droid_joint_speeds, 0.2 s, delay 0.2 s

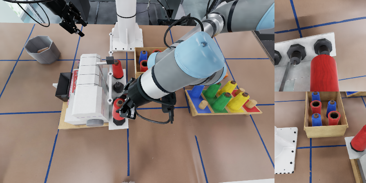R joints 32 -91 140 -67 120 -7, 265 -213 300, 1 50 -87, 100 -5 -2, 71. L joints -54 -153 -60 -127 -141 -156, 668 -29 300, 1 -53 -85, 99 -14 9, 49. Camera 801 6 705, -41 7 -91, 6 100 5

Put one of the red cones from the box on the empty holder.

[0.00, -0.01, 0.01, -0.01, 0.00, 0.01, 0.20, 0.00, 0.00, 0.05, -0.05, -0.02, 0.02, 0.90]
